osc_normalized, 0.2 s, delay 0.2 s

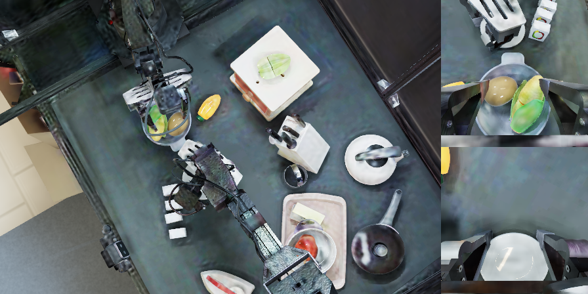R -21 68 16, 6 5 -100, 43 -90 -2, 61. L -64 198 95, -15 -64 -76, -99 8 13, 61. Camera -90 -75 1296, 8 13 -99, 86 -50 0

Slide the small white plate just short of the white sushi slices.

[0.008, 0.005, 0.180, 0.004, 0.000, -0.002, -1.00, 0.000, 0.000, 0.000, 0.000, 0.000, 0.000, -1.00]
